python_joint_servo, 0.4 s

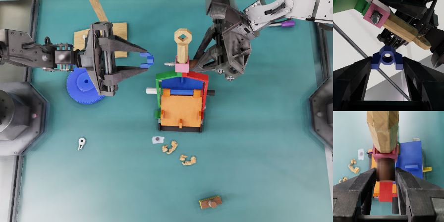R joints -24 -4 30 51 39 -48, 88 -48 194, -21 71 -67, 94 -4 -33, 19. L joints 28 -4 60 36 -60 -161, 85 71 223, -3 -100 1, 79 -2 61, 32. Camera -156 -7 792, 22 4 -97, 0 -100 -5
right.servo_j([-0.427, -0.070, 0.521, 0.882, 0.683, -0.844])
right.gripper.move(0.019)
left.servo_j([0.484, -0.072, 1.051, 0.635, -1.052, -2.809])
left.gripper.move(0.032)

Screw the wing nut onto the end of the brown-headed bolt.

right.gripper.move(0.000)
left.servo_j([0.516, 0.037, 1.054, 0.650, -1.139, -2.863])
left.gripper.move(0.000)
